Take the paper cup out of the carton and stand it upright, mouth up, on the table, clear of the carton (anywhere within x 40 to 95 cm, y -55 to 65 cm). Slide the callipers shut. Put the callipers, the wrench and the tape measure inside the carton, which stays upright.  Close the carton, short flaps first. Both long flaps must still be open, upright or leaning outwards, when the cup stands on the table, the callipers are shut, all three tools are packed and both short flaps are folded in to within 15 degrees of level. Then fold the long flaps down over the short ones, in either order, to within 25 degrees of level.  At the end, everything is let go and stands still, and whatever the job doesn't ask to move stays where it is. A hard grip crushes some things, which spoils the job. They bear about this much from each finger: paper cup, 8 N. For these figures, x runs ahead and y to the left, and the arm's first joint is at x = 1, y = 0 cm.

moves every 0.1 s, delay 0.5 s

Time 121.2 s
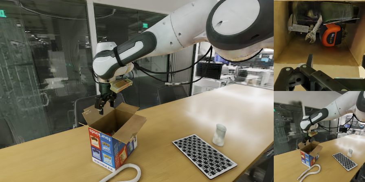C518 R460581412490599509456504410088e561495334

R498501503
R498500503
R498500503
R498500503
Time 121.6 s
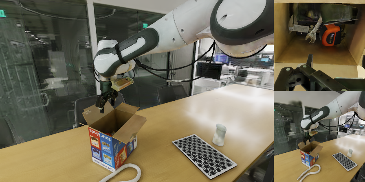C518 R460581411490599509457504410088e562494334

R498500503
R498500503
R494500488499500499500
R490500473498500497500
R486500459497500496500
R489501461496501495500
R492500457496502494500
R495499455495503493500
R496497452495504493500
R499496460496504494500
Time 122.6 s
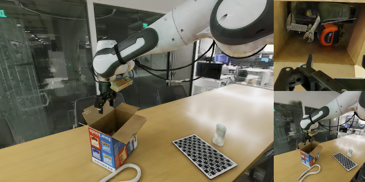C518 R457581407490599508458503409088e561493333

R499503461496503494500
R500511460496503493500
R503513465497503494500
R504525475498503495500
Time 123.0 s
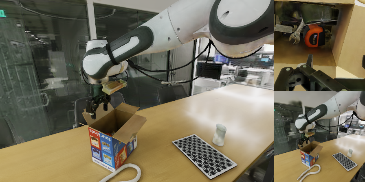C518 R453582395493600504459501409088e558493330

R506535485498503496500
R512535501499503497500
R515531515500503498500
R520511526501503499500
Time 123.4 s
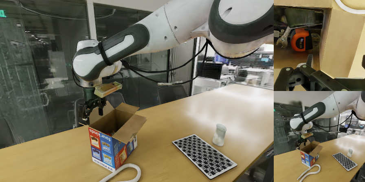C518 R450583385497600501459500409088e556494328

R523492533
R526482538
R527479540
R524483529
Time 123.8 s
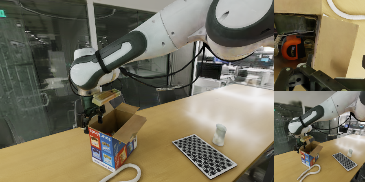C518 R451593383500600499458499409088e555495329

R525493527
R526502526
R522504520499500497500
R520516520
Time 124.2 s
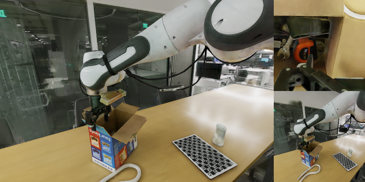C518 R457591394498600500456499410088e557496332

R518526520
R512523514
R508526511
R504526509
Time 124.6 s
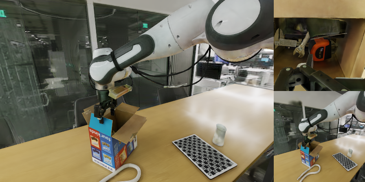C518 R463590403498600501456500410088e560497334

R501518507
R500511505
R506486518501499506500
R512468531502498511500
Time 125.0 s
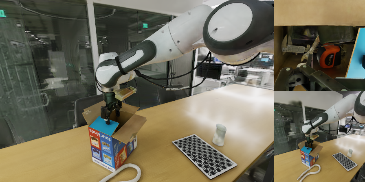C518 R468597408500600499456500410088e560499337

R519466541501497514500
R525468542501497515500
R526477539500497514500
R519488522500497510500
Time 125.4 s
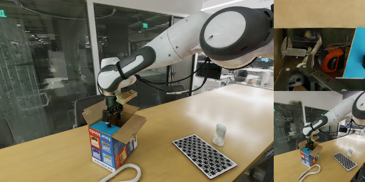C518 R468600410499600500457499410088e562501339

R516495519500497510500
R514497520500496511500
R516498527500496512500
R514499522500497510500
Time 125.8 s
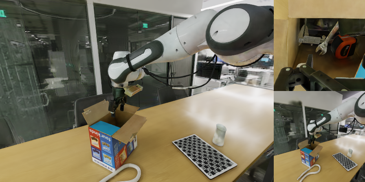C518 R473591426483599502459495409088e568499342

R514500527500497511500
R512501530500497512500
R512500535500497514500
R508500530500498511500
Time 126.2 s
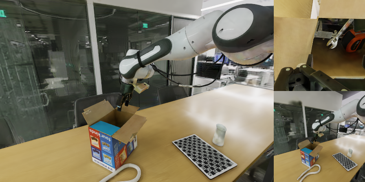C518 R479589434473596502463492408088e575499346

R508504532500497512500
R506508534500497514500
R504510532499497514500
R498522519497498510500
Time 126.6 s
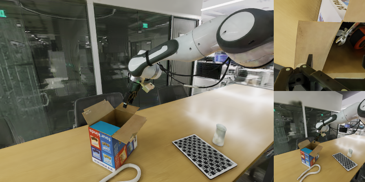C518 R485589444463593502466489407088e581502350

R491532504496499506500
R482534487494498502500
R476530477492498500500
R475507474492501497500
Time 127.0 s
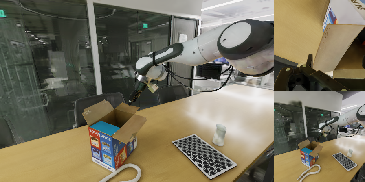C518 R489590453453588502470486406088e584509354

R477487473491504494500
R481469474491510489500
R486458475492515484500
R485459466492518480500
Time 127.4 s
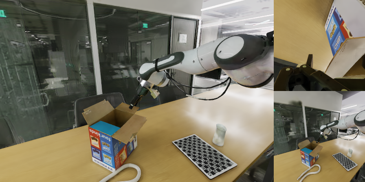C518 R488601453449586498472481406088e584516356

R482464458493519477500
R482479456495521476500
R486490459498522475500
R492503464501523476500
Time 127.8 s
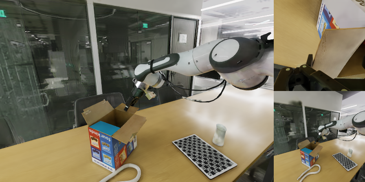C518 R482596449452588496464476410088e579515354

R495512467503523476500
R500519473503520480500
R503520478503515483500
R506519484502512487500
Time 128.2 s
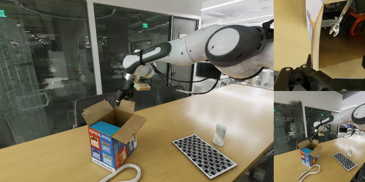C518 R472587438468595497444479420088e570509348

R508517488502509489500
R509513493501507492500
R509512494501505493500
R509511495501504494500
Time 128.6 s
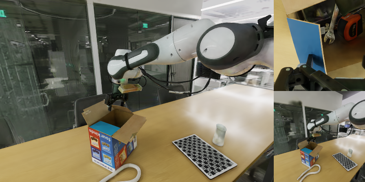C518 R466591429484599503428491431088e562508342

R508512495501503494500
R507512495501503494500
R506513495501503495500
R506513495501503495500
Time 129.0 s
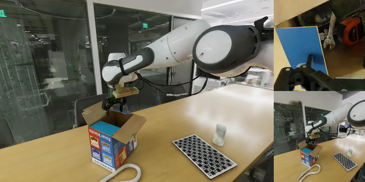C518 R466595426489599505424495435088e559508340

R506510496501503495500
R506507498501503495500
R506504499502502496500
R506502499502502496500
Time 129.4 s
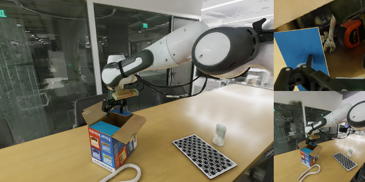C518 R466597425490599504424495435088e558509340

R506502499502502496500
R506502499502502496500
R505502499501502496500
R504502498501502497500
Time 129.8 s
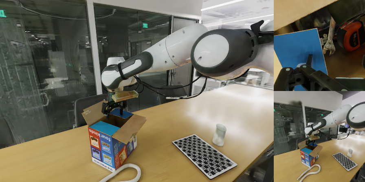C518 R466599424491600503424495435088e558510340

R504501498
R503501498
R503501498
R503500498
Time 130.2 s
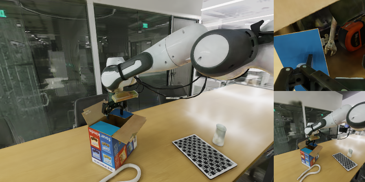C518 R467600425493600505423498436088e558510340

R503500498
R502500498
R502500499
hold
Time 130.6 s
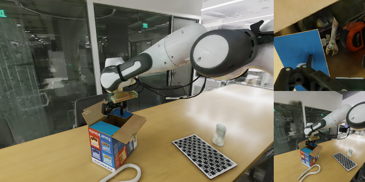C518 R467600425494600506422500437088e557510340

hold
R494485498499507503500
R487469497498514506500
R478460496498520509500
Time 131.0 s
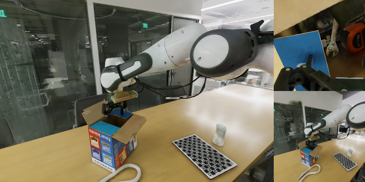C518 R467600424495600506422500437088e557510340

R470455494497522512500
R465460492497523513500
R462467493497524513500
R460474494498524514500
R457478497498525514500
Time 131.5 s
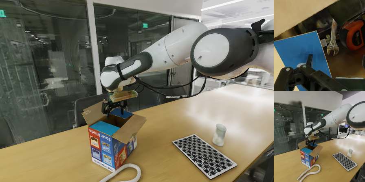C518 R466596424493600506416498446088e557508339

R457479499499525515500
R457478501499525515500
R456477502499524515500
R457476502499524515500
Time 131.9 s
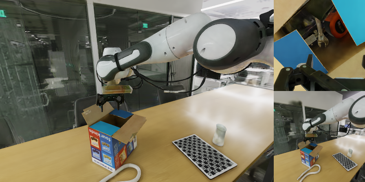C518 R458586421486599506406489468088e557505337

R457477501499524516500
R457480501500524516500
R464499503501518517500
R470517504503512517500
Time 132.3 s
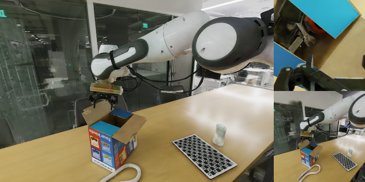C518 R449582419478597510403478493088e555505335

R475532507502506514500
R478541510501504509500
R485538508500502507500
R489532506501501506500
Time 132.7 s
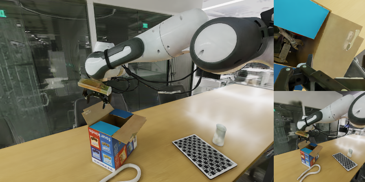C518 R439577419469594516407467516088e552505333

R501510499499503502500
R515494492496504498500
R515486491496504498500
R525481485494504494500
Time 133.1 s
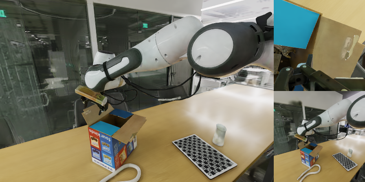C518 R436589419464592519410461520088e551508333

R533479480492505492500
R527482482493505493500
R531484479491506491500
R534487476490507489500
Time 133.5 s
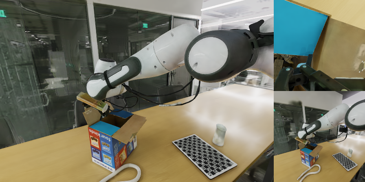C518 R438593419466592519410462523088e551508334

R526491480492506491500
R527495479491507489500
R529500477490508487500
R528509478491507487500
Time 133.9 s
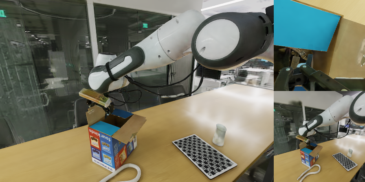C518 R447590415476596514409472530088e554501332

R523515481493506490500
R514519485496504494500
R509521488498502498500
R502514492
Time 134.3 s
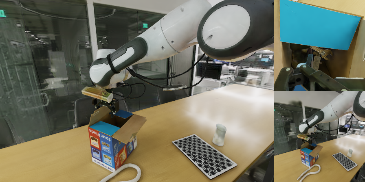C518 R459589409491599506409489539088e555497330

R496506495
R505481506496498508500
R516460514492497513500
R526459521489496516500
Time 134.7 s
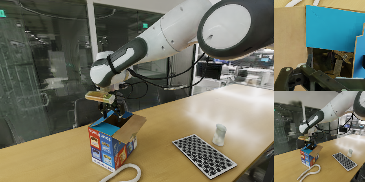C518 R468595405502600500411502545088e555496330

R534465522487496517500
R536477519487495516500
R520488509490495513500
R516495507491495513500
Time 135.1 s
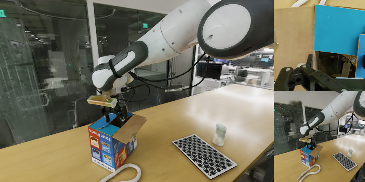C518 R471596405501600497411502546088e558495331

R515499507491495513500
R520499512490495514500
R515497512492496513500
R517497516491496514500
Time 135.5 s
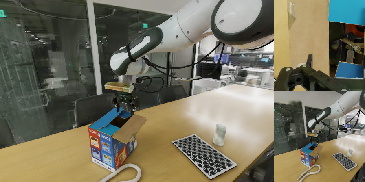C518 R486588414490598486411497545088e567490335

R517499518491496515500
R519501522490496516500
R511500521493496514500
R512500525493497515500
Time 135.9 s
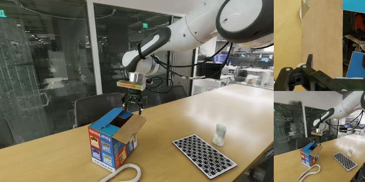C518 R495590417483596477410494544088e573490339

R512500527492497516500
R516500530491496517500
R510499528493497515500
R509509527493497517500
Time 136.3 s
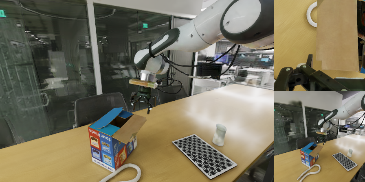C518 R506591421476592468410492543088e580492343

R507519523492496519500
R503522520492496519500
R497530514493497518500
R490535509494497518500
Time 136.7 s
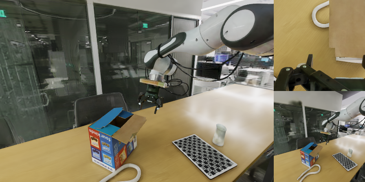C518 R516592425470586459410489543088e585497348

R485532505495497516500
R479526496494498512500
R475521489492499509500
R472514482490500505500
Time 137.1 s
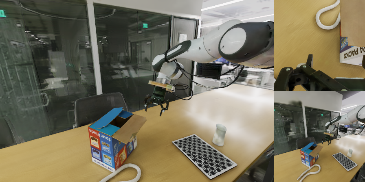C518 R522599426463578450411483541088e589507354

R471510479489501502500
R478494482489502500500
R486478486489503498500
R492460496492503499500
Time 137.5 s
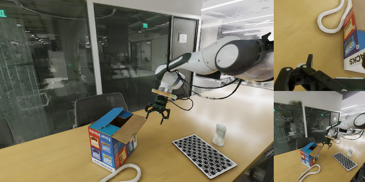C518 R520610421459571442411481540088e589516357

R496447504495503500500
R490440510501503499500
R484437514505503498500
R472442518511503495500
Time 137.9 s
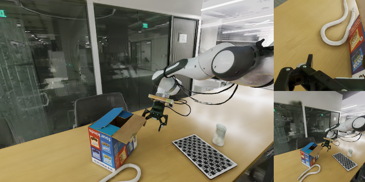C518 R517613411463564433409490541088e588519358

R463450519516502493500
R455466521520502492500
R450481524524501491500
R461492521520501493500
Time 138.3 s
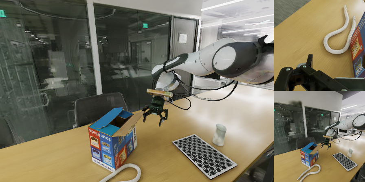C518 R517600412464564432410496543088e587515356

R463504522520501494500
R466511524519502494500
R471513523518502495500
R473515520516501496500
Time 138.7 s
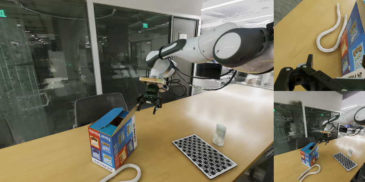C518 R506587415469576442410497544088e582507352

R476514517513501497500
R480513516511501498500
R482512515510501499500
R484512515509501500500
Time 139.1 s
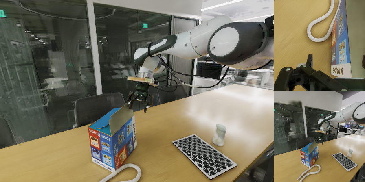C518 R497589419476587456410498544088e575505349

R485511514507501501500
R486511513507500501500
R486511512506500501500
R485511512507500501500
